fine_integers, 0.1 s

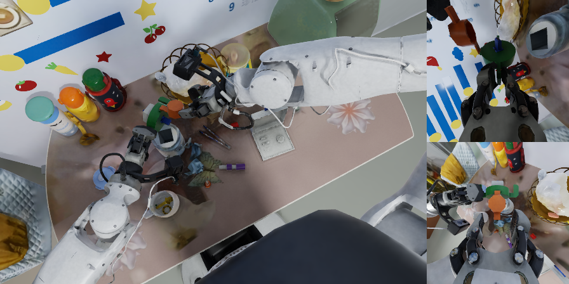R 463 -103 306, 45 62 -64, 51 -77 -39, 60. L 483 21 247, 68 -65 -35, -16 33 -93, 8. Camera 213 -20 914, 22 -14 -97, -54 -84 0
46341,-10321,30557,-23730,-4999,-8415,5955,48350,2089,24698,-7418,20970,-13783,848

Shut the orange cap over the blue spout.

46417,-10337,30769,-23744,-5017,-8439,6040,48301,2031,24453,-7439,20994,-13770,0
